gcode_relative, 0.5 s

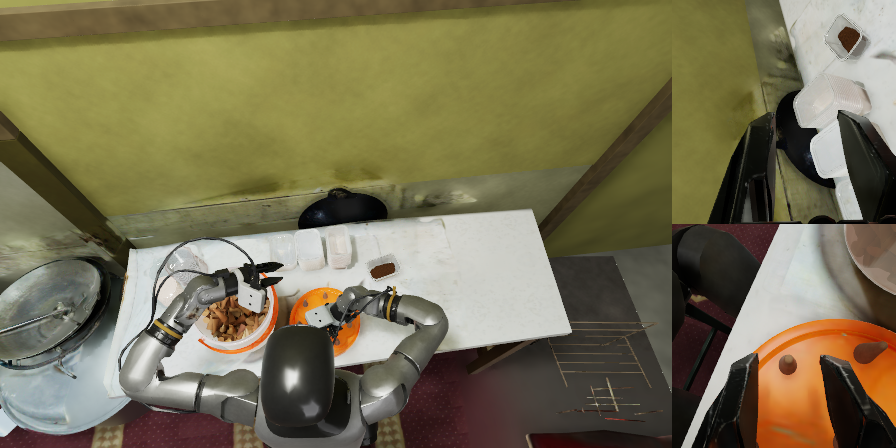R 181 4 101, -31 58 -75, 89 45 -1, 31. L 268 79 310, 41 -82 -40, -55 12 -82, 30. Camera -88 -49 1114, 52 -1 -86, -1 -100 0

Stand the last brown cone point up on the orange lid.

T1 G91 G1 X2.3 Y-2.2 Z14.8
T2 G91 G1 X0.0 Y0.0 Z0.0 A0.0 B0.0 C0.0 S30.8
